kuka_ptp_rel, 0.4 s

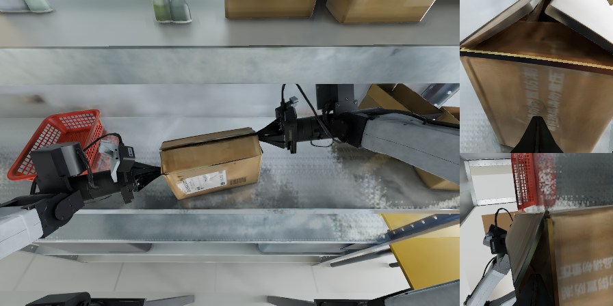R joints 12 99 73 -18 -67 50, 366 -73 148, 8 96 -27, -5 -26 -96, 0. L joints 4 71 31 6 62 30, 298 182 87, 45 -85 -27, -88 -47 2, 0. Camera 58 -4 465, 62 1 -78, 0 -100 -1

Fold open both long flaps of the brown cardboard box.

R: PTP_REL {A1 2.56, A2 -0.27, A3 -0.07, A4 4.16, A5 2.26, A6 4.80}
L: PTP_REL {A1 -1.88, A2 1.04, A3 -0.60, A4 3.30, A5 -1.74, A6 -1.97}
